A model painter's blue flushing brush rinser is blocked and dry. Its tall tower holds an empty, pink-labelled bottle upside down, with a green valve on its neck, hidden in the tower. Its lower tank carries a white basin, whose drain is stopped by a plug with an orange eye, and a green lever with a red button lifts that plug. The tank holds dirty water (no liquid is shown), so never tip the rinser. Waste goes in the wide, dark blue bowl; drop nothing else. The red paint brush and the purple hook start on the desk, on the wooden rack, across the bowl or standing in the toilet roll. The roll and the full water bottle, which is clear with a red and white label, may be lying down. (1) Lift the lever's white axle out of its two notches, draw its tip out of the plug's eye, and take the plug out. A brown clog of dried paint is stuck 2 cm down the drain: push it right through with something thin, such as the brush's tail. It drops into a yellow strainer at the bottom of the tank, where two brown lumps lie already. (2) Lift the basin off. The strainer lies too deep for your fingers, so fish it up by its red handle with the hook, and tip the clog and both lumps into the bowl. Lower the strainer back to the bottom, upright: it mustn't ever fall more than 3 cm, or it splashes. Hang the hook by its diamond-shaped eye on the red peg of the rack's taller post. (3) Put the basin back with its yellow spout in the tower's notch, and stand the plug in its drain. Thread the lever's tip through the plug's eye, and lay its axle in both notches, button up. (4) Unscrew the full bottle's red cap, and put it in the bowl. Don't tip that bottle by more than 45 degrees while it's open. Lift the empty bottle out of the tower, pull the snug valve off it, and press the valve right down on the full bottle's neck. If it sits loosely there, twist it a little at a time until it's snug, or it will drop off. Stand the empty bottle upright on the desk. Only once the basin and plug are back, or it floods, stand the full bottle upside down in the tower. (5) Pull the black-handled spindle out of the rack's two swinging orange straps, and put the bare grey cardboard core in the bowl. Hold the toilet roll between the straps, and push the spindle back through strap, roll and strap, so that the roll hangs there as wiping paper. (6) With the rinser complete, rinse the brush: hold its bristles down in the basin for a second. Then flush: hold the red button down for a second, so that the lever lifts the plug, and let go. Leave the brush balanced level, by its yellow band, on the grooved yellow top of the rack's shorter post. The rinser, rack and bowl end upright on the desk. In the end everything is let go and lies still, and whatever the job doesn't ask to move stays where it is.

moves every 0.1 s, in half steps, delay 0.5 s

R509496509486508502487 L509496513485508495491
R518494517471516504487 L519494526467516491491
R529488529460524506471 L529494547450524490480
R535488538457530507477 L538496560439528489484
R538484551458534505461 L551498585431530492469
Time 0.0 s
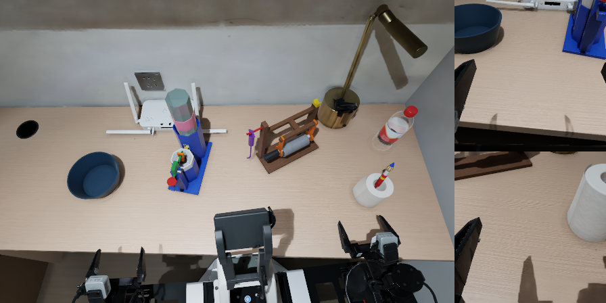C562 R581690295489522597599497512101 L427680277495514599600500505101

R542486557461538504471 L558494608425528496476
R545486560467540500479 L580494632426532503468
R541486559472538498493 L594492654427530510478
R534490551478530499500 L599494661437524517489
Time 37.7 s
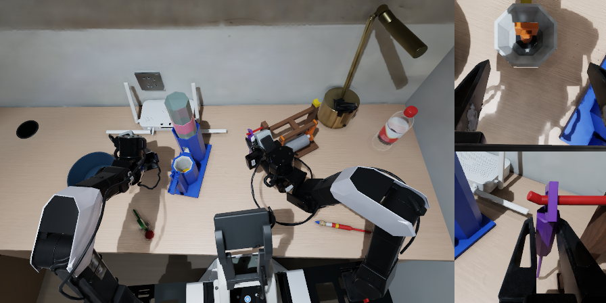C562 R510677354456525586589498546016 L428694347485576564596496527075

R465496481496490498490 L564462444531536514500
R452490475492482498490 L551470453525528512500
R430476476489466495490 L535482468516520508500
R413466479489454490490 L526490477511514505500
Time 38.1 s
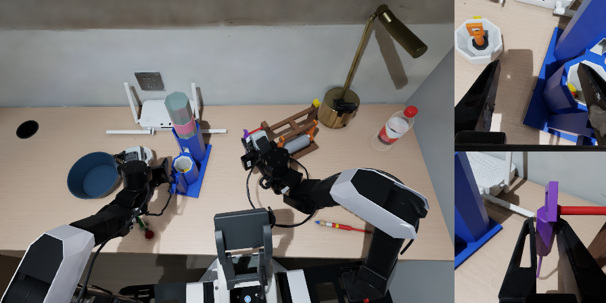C562 R507675352455524586589498546016 L443680337500551586599487507060

R401448489493446490490 L514494489505508503500
R393440497493442492490 L507500494
R401444500495444496490
R409446502498448499490
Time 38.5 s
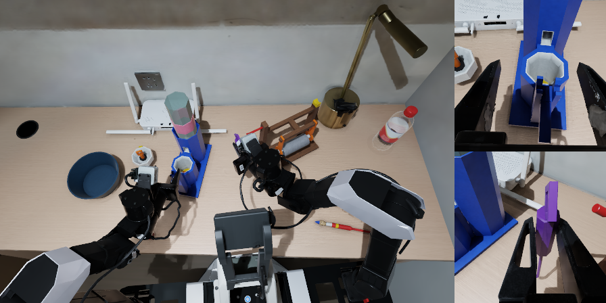C562 R499675348448530580584498555016 L454673328515534593599498484060

R428454504499458502490
R438462504500466504490
R454474503502474505490
R465482504502480505490
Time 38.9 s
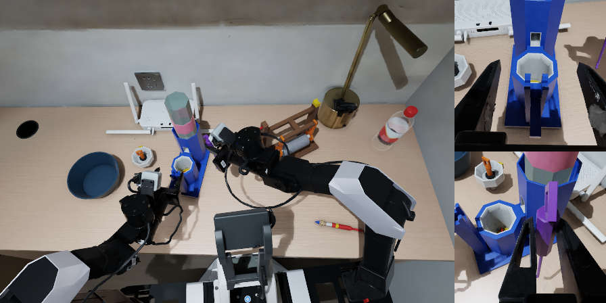C562 R478667344423539550554498584016 L456672326519531593598500480060

R483500503501490503490
R495510502
R500510500
R501504498
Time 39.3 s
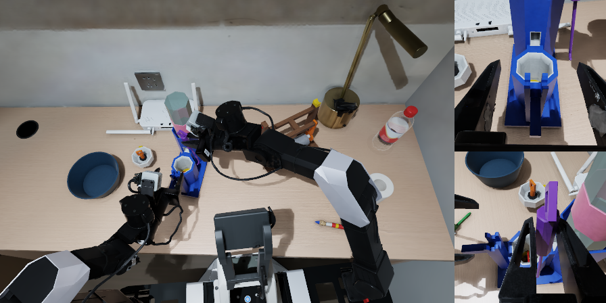C562 R464659343411538525526499596016 L456672326519531593598500480060

hold
R500494500
R502494501
R502494501
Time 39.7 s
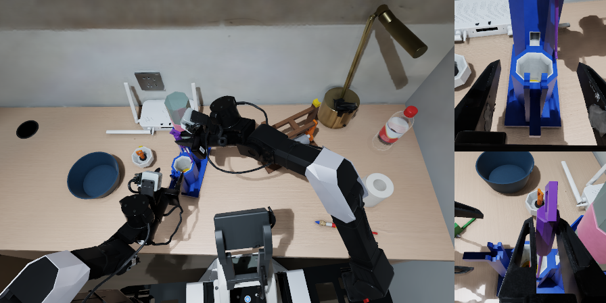C562 R461659343409537519520500598016 L456672326519531593598500480060

R500496500
hold
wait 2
R491506505502496510490
R482512509503494521490
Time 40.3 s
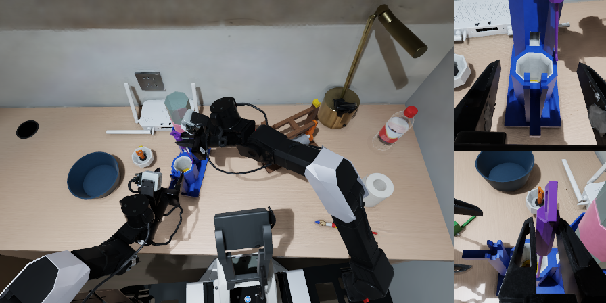C562 R461660343409537519520499598016 L456672326519531593598500480060

R485528513501498518490
R489542510499498513490
R491550505
R497554505
R500552504
R501550503
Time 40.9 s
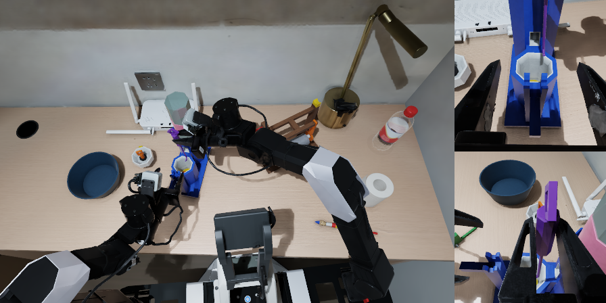C562 R459658344405526517517498598016 L456672326519531593598500480060

R501550503
R501550503
R501546503
R499540502
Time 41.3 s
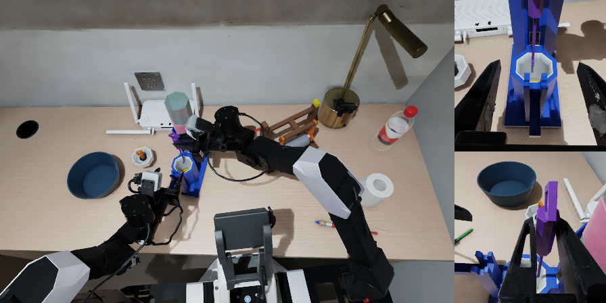C562 R458666345404522516516498599016 L456672326519531593598500480060

R500536500
R500534500
R500532500
R499530502
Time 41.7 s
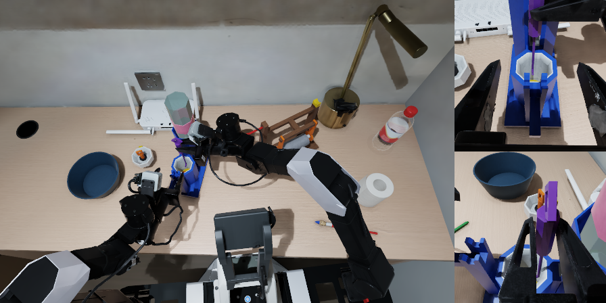C562 R458673346404522516517499599016 L456672326519531593598500480060

R498518495
R498508490
R497502488
R497500488
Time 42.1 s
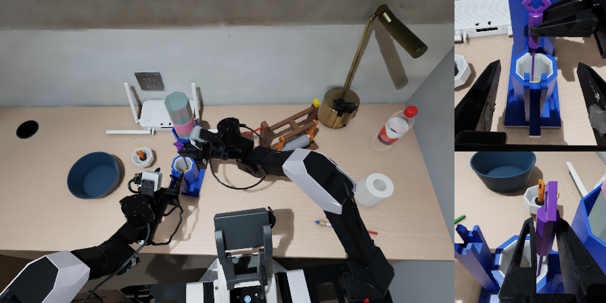C562 R458679346404522516517499599016 L456672326519531593598500480060

R498498486
R496500485
R497492492
R499484497
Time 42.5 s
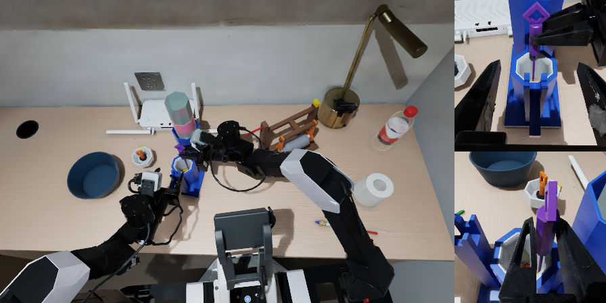C562 R458682345404523516517500599016 L456672326519531593598500480060

R500478500
R499474502
R499470502
R500464504
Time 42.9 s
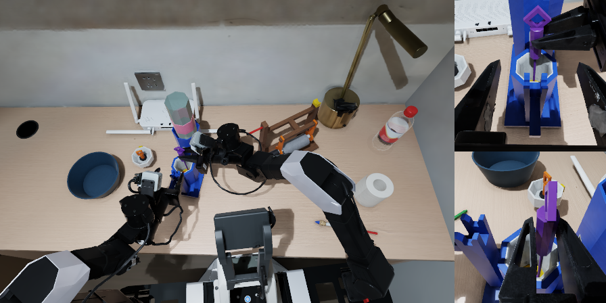C562 R458681343404523516517499599016 L456672326519531593598500480060

R498454504
R499450502
R500446500
R500446500
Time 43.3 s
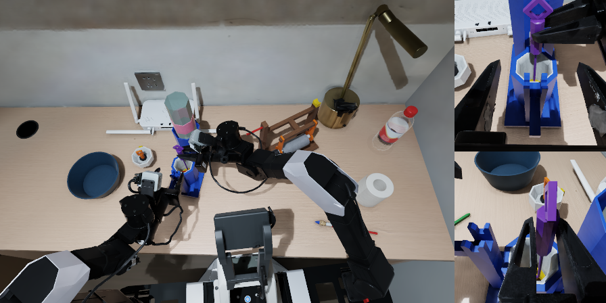C562 R458678343404523516516499599016 L456672326519531593598500480060

R500444500
R498442499
R498440499
R498438499
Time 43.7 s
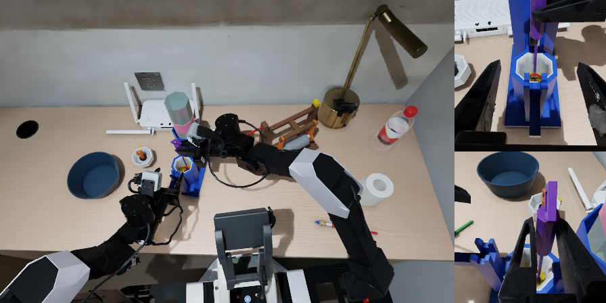C562 R458670344404523516516499599016 L456672326519531593598500480060

R499442502 L501502516500498500500
R497448501 L504504530500496500500
R497466501 L503508528
R496476500 L502512525497496501500
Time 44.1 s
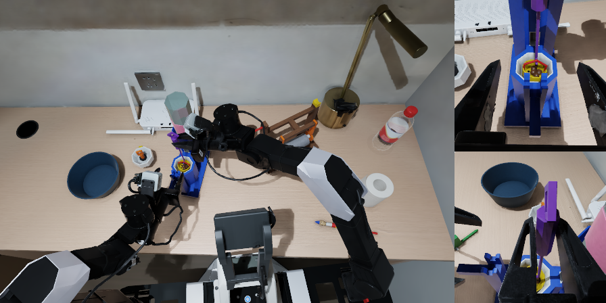C562 R458660344404524516517499599016 L456672326519531593598500480060

R496486500 L501510522
R496486500 L501508522
R497486501 L500510520499496502500
R497490501 L500508515
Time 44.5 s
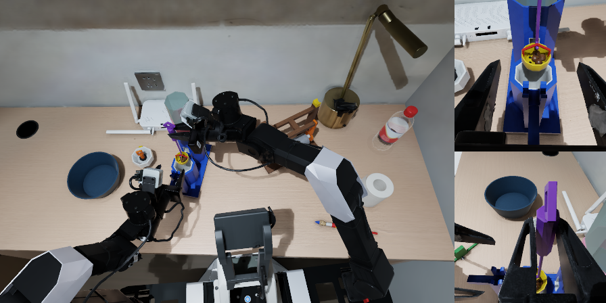C562 R458649344404522517517499599016 L457672328519530594598500480060

R497492501 L498506508
R496492498 L497504505
R496490498 L496500505
R496492498 L497500503
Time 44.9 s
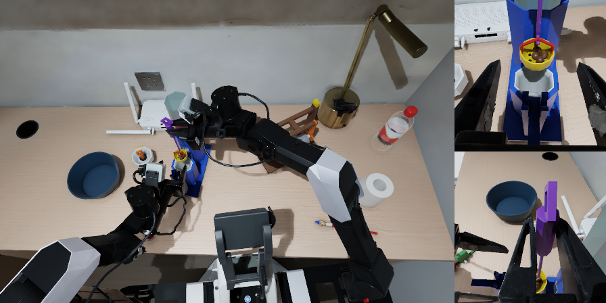C562 R458645344404522516517499599016 L458673332518530594598500481060

R497498501 L497502503
R497504501
R497508501
R497508501
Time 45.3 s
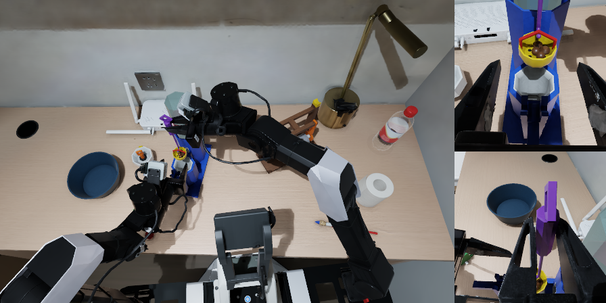C562 R458642344404522517517499599016 L458673333517531594598500482060

R497508501
R497506501
hold
hold
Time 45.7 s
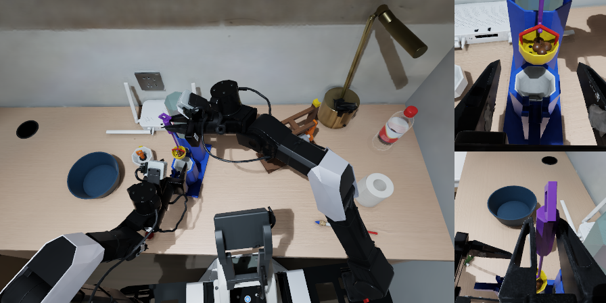C562 R458641344404522517517498599016 L458674333517531594598500482060

hold
hold
L504510515
L507518528
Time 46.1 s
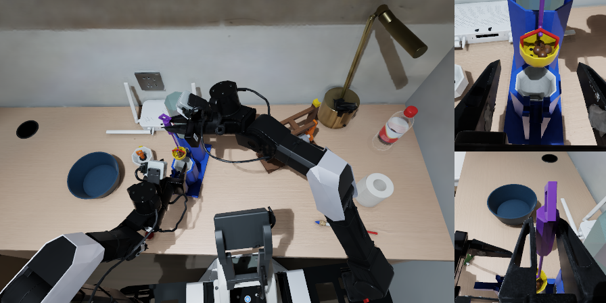C562 R458642344404523517517499599016 L458674333517531594598501482060

L507522523
L506520520
L506514520
L505510522
L505510518
L504508515
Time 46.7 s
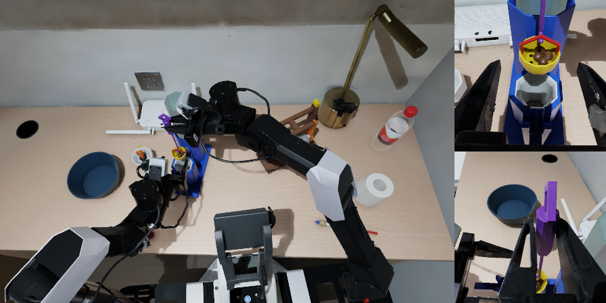C562 R458642344404523517517499599016 L458675336516530594599501483060

L504508515
L504508515
L504508515
L504506511
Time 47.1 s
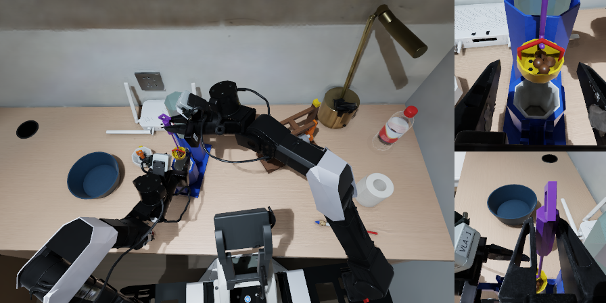C562 R458642344404523517517499599016 L459677340516530594599501483060

L502502505
hold
L503500499500502500471
L503500499500502500471
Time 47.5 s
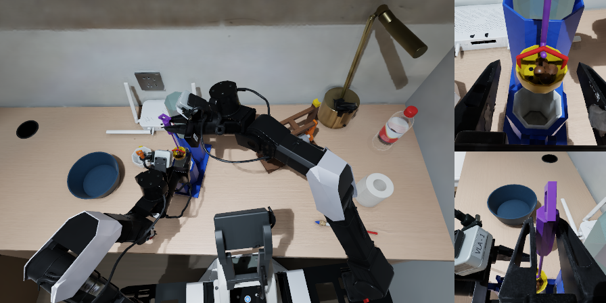C562 R458642344404523517517499599016 L459678343516531594599501483060

L503500499499502497484
L501500498499500497492
L500500500500500500492
L500500500500500500492
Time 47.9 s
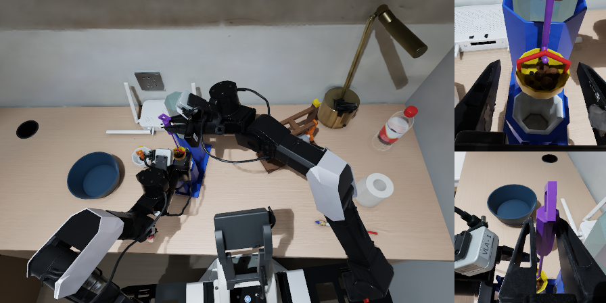C562 R458642344404523517517499599016 L459678344516531594599501483054

hold
hold
hold
hold
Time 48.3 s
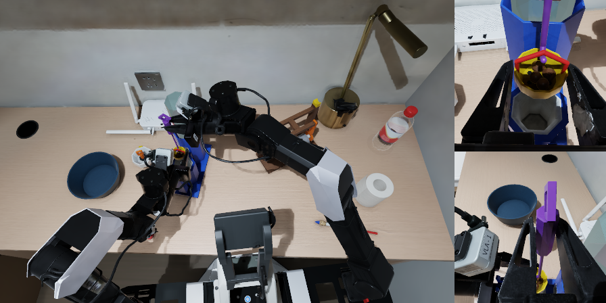C562 R458642344404523517517499599016 L460678344516531594598501483039

L501492498
L501482498
L499486484
L496488471
L491494458502498496490
L485492456503496495490
L454482470505480485490
L425474485505466476490
L395484493505456480490
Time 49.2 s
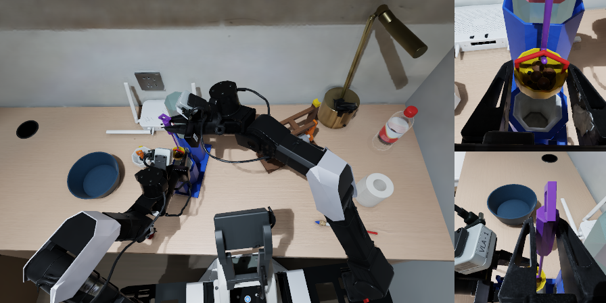C562 R457642344404523517517500599016 L459678343516532594599501483039

L376498496503448488490
L369518497498446499490
L372528500496448505490
L371536502495448506490
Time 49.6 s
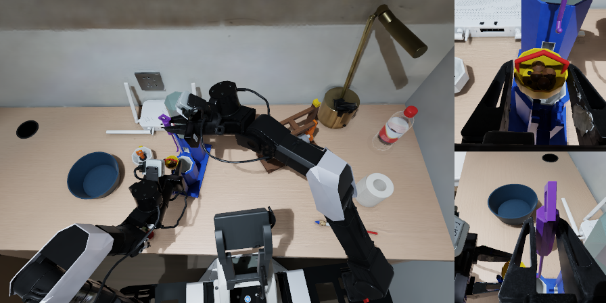C562 R457642344404523517517500599016 L453677336510530595599493492039

L371542502491448509490
L372544500490448508490
L373544498490450508490
L381540500492454507490
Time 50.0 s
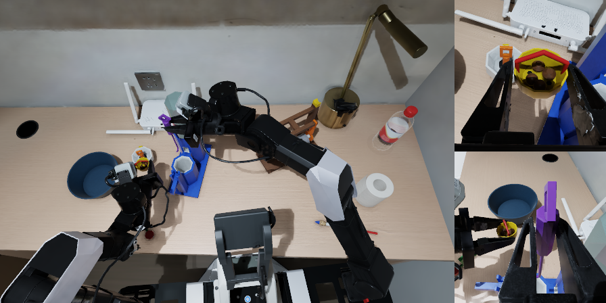C562 R457642344404523517517500599016 L431677335480530593596487524039

L389540497492456507490
L405536496495464506490
L418534495496470505490
L440526496497478503490
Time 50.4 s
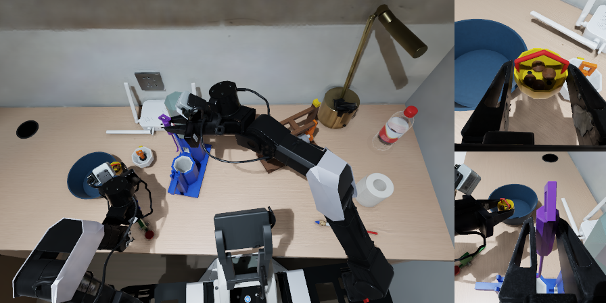C562 R457642344404523517517500599016 L408684335449531580583493555039

L459518499497486501490
L478510499499492502490
L490504498
hold
